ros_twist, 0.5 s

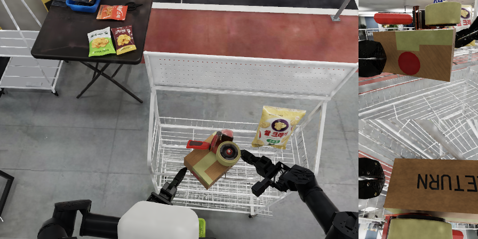R 503 -315 60, 64 62 -46, 32 34 89, 0. L 410 -59 71, 81 -50 -31, -26 16 -95, 0. Camera 60 -40 1218, 47 1 -88, 2 -100 0

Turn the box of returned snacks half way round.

right_twist: {linear: {x: -0.088, y: -0.036, z: 0.006}, angular: {x: 0.04, y: -0.07, z: -0.37}}
right_gripper: {position: 0.000}
left_twist: {linear: {x: 0.089, y: 0.056, z: 0.000}, angular: {x: 0.00, y: -0.01, z: 0.26}}
left_gripper: {position: 0.000}
